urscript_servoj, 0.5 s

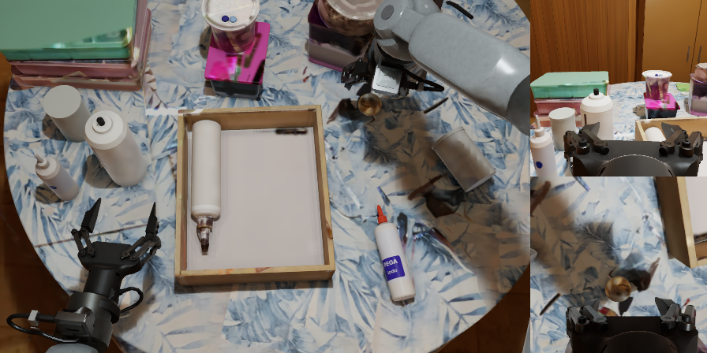R joints 33 65 -105 55 -13 34 -38, 675 -237 96, 21 -2 -98, 26 96 3, 82. L joints 97 -75 -34 -129 -12 17 1, 421 206 217, 96 -15 -24, -15 -99 2, 89. Camera 111 2 1066, 38 -2 -93, -5 -100 0
servoj([0.5775, 1.1387, -1.8275, 0.9591, -0.2202, 0.5933, -0.6708]) # right
rq_move(21) # right
servoj([1.6928, -1.3031, -0.5853, -2.2552, -0.2065, 0.3021, 0.0240]) # left
rq_move(0) # left

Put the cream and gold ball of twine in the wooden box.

servoj([0.5575, 1.1635, -1.8376, 0.9029, -0.2218, 0.6205, -0.6802]) # right
rq_move(19) # right
